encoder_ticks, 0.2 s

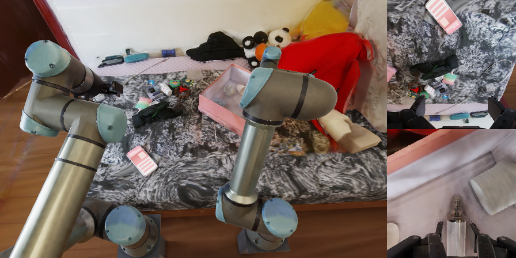R joints 70 -59 94 -125 -90 -131, 645 -342 42, 0 1 -100, -93 -37 0, 39. L joints 72 -127 112 -104 -82 -15, 378 307 421, 49 0 -87, 0 100 0, 88. Camera -166 14 980, 57 0 -82, -4 -100 -3
2843,1372,3116,629,1029,555,39,2864,607,3321,860,1116,1874,88

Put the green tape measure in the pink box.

2840,1331,3093,690,1029,553,38,2864,607,3321,860,1116,1874,88
